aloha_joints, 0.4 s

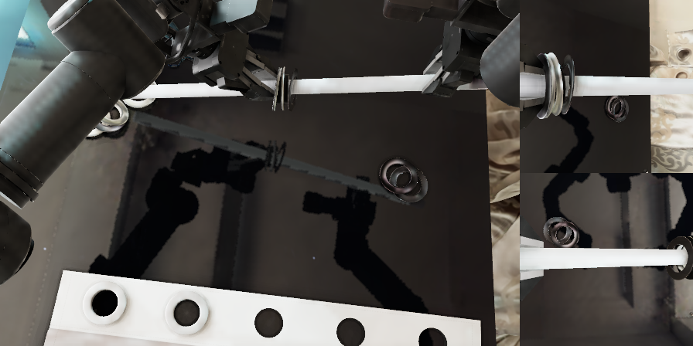R joints -75 -38 73 -88 10 50 87, 542 -194 229, 2 10 -99, 100 -5 1, 22. L joints -55 21 -52 -60 7 15 -70, 550 34 143, -4 -71 -71, -100 5 0, 21. Camera 144 27 857, 35 0 -94, 11 -99 4
[-0.957, 0.375, -0.912, -1.050, 0.117, 0.268, -1.230, 0.20, -1.309, -0.660, 1.280, -1.529, 0.168, 0.876, 1.520, 0.21]

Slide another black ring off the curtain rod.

[-0.958, 0.368, -0.915, -1.041, 0.114, 0.263, -1.229, 0.00, -1.311, -0.663, 1.286, -1.530, 0.169, 0.876, 1.522, 0.00]
